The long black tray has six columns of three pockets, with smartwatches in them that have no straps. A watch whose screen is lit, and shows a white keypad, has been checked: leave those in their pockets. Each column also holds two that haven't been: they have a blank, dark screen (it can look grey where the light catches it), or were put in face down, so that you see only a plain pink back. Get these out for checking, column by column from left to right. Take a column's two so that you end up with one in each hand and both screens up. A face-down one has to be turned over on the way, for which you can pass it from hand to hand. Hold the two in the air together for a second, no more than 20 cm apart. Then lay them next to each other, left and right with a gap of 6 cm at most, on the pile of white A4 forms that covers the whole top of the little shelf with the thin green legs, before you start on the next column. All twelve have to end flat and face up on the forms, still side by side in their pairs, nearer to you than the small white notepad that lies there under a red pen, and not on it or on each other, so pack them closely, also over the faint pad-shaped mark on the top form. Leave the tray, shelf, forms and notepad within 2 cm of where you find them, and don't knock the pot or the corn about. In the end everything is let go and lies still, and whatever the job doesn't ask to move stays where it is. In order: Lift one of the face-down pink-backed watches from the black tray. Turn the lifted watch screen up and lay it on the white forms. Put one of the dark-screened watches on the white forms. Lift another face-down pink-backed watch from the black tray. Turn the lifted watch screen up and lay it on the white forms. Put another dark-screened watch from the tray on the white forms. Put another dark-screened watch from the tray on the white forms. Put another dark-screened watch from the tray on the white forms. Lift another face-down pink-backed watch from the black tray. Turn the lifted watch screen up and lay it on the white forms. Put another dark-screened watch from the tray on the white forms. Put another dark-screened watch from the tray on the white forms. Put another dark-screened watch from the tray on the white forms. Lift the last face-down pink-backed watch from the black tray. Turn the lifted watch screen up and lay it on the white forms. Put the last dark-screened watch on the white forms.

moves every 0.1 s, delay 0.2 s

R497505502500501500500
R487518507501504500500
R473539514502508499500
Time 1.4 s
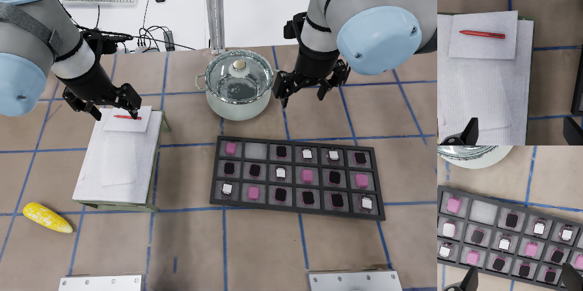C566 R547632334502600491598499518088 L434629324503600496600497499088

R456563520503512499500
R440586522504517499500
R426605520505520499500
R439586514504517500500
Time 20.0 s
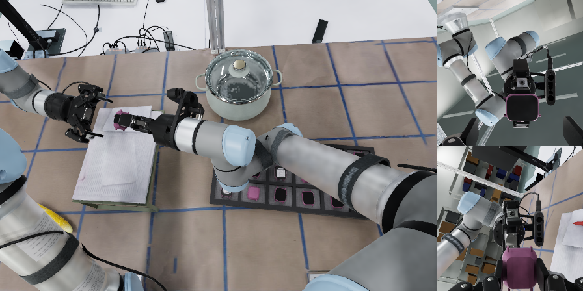C566 R435628324408520535531591528038 L427631325593486466527463589088

R495497498
R497499499
hold
hold
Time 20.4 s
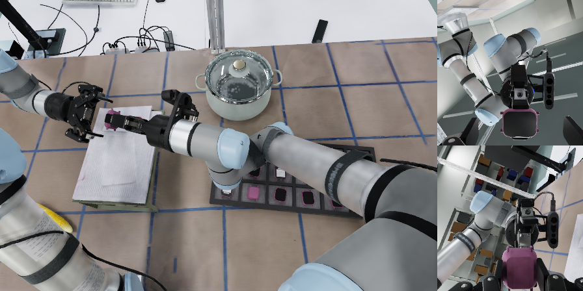C566 R431626323407515534526592530038 L427631325593486466527463589088

hold
hold
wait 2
L505495496501500500477
L510491493501500499477
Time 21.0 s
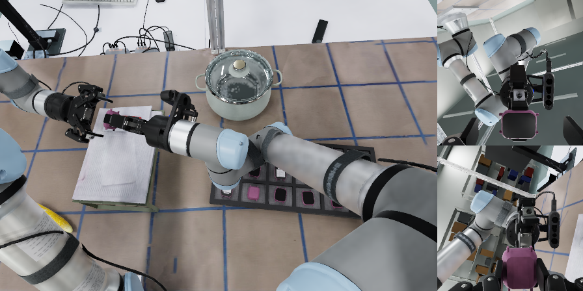C566 R431626323407514534525592530038 L427631325593486466527463589088

L515487490501500499477
L518484488
L517485489500500499493
L515487490
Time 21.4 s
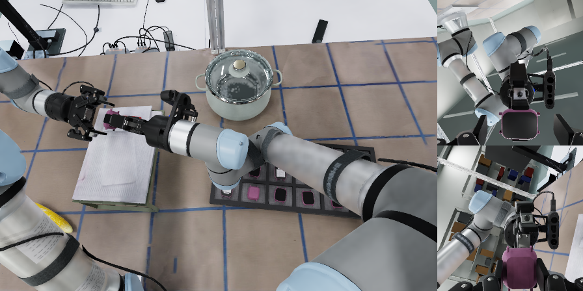C566 R431626323407514534525592530038 L428629324593486466527463589069

L511491493
L508494495
L505496497
L503497498
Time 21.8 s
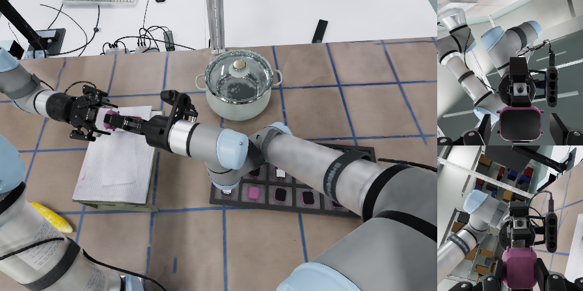C566 R431626323407515534526592530038 L432626322593485466527462589065

L501498499500500500460
L500499500500500500460
L500500500500500500460
hold
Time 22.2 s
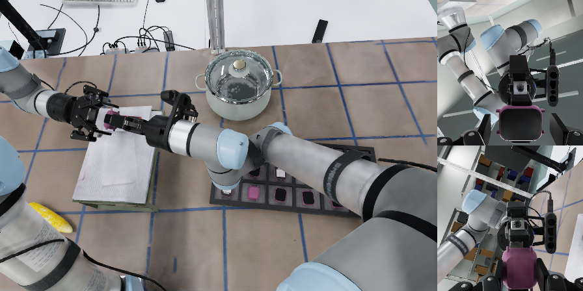C566 R431626323407515534526592530038 L433626321593485466527462589065

L500500500500500500469
L500500500500500500469
L500500500500500500469
hold
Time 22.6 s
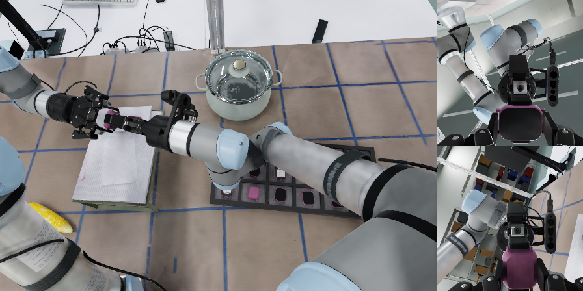C566 R431626323407515534526592530038 L433626321593485466527462589051

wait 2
R500499500500500500514 L499501500
R500499500500500500512
R500499500500500500512
R500499500501500501512
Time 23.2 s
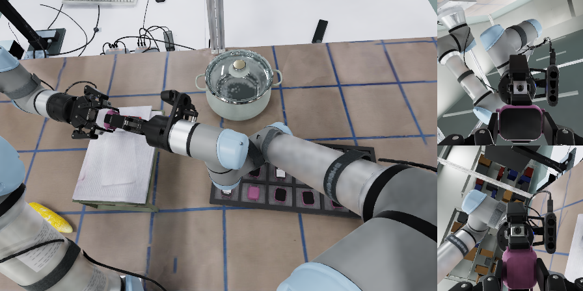C566 R431626323407515534526592530038 L433626321593485466527462589051

R500500500501500501509 L499501501
hold
R504501499 L496501502
R508501498 L492502503
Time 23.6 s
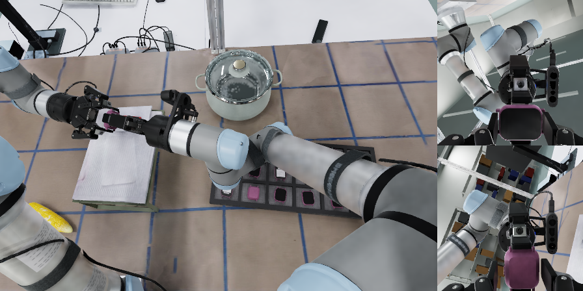C566 R431625323407514534525592531049 L433626321593485466527462589051

R510500497 L492502503
R511500496 L492502503
R513499495498501495500 L493502503500498507490
R515500495497502490500 L493502503500496514490
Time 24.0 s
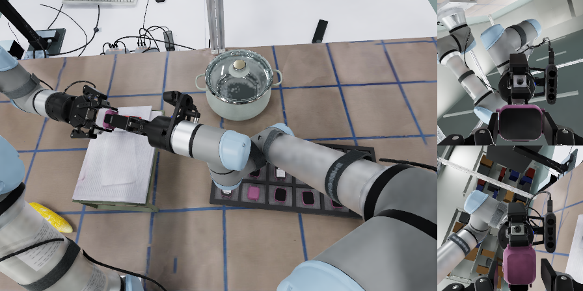C566 R432626323407513534525592531049 L432626321593485466527462589051

R517502495495503483500 L493503503500494522490
R518504495494504479500 L493502503501492527490
R519505495493504475500 L493503504501491529490
R520507493493505474500 L493503504501490530490
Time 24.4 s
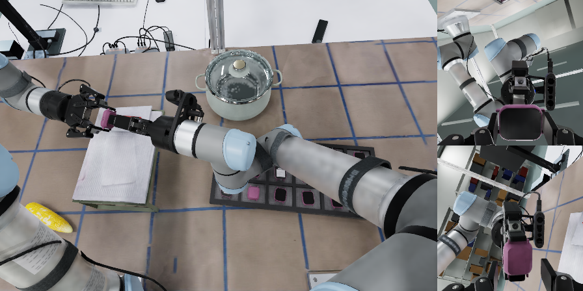C566 R436626322409521535531590529049 L430627322595494468528465589051

R520508493492505473500 L492503505501490531490
R520508493492505472500 L492503504500490531490
R520509493492505472500 L492502504500490532490
R520508494493505472500 L492502504500490532490
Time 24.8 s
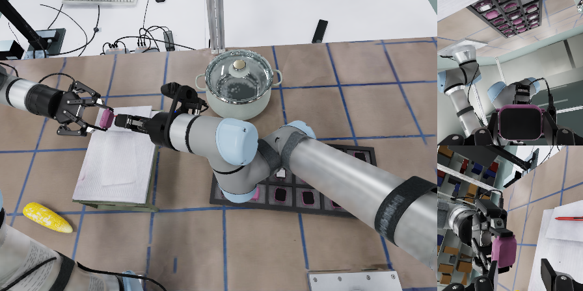C566 R440627321417541537551583522049 L428628323595518475530472591051

R521508493493505472500 L491502504500490532490
R521508494493505472500 L491502504501490532490
R521508494493505472500 L492502504501490531490
R521508494493505472500 L491502504501490531490
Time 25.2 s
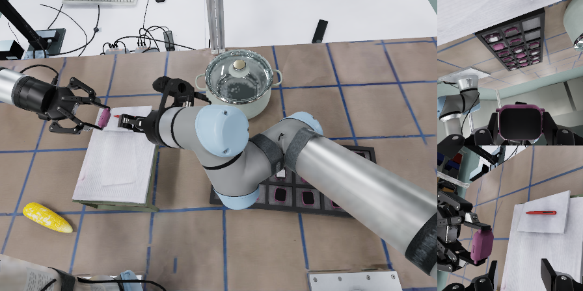C566 R445629320430561537569571514049 L426628324589543482529480594051

R520507494493505473500 L492502504501491531490
R519507494493504474500 L492502503501491530490
R516505495494503479500 L493502503501493524490
R514505495495503481500 L494501503501493523490
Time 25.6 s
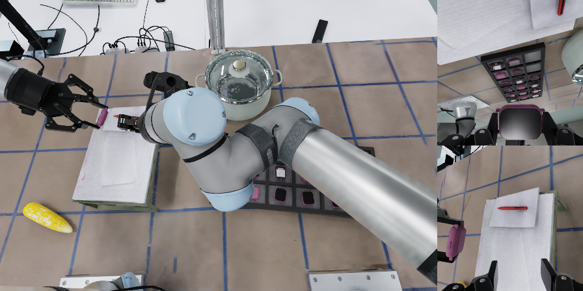C566 R449632319448577536584554507049 L424629325575565489526486596051

R513506496495503482500 L494501502500493521490
R512506496495503483500 L494501502500494520490
R512506497495503484500 L494501502500494520490
R511506497496503485500 L494501502500494520490
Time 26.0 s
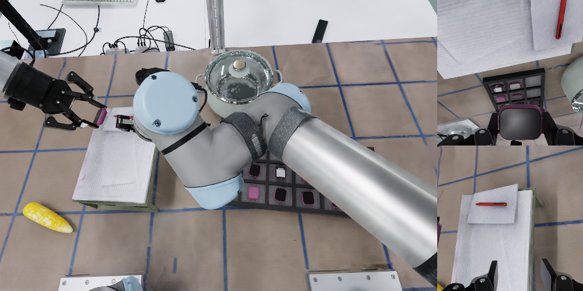C566 R453633318462587533592539503049 L422630325561579493523491597051

R510506497496503486500 L495501502501494519490
R508505498497502488500 L496501501501495516490
R508504498497502489500 L496501501501495515490
R507504498497502490500 L496501501500496515490
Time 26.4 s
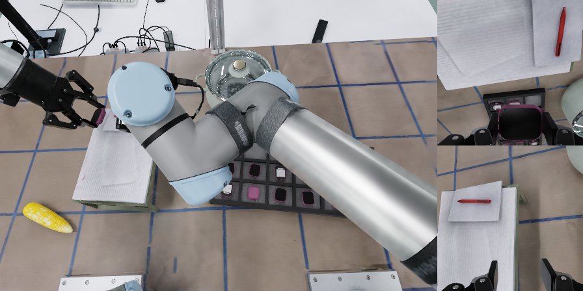C566 R455634318474592531596527499049 L421630326548588496519495598051

R507503498497502490500 L496501501500496515490
R507503498497501491500 L496500501500496514490
R505503498498501493500 L497500501500497511490
R505503498498501493500 L497500501500497511490
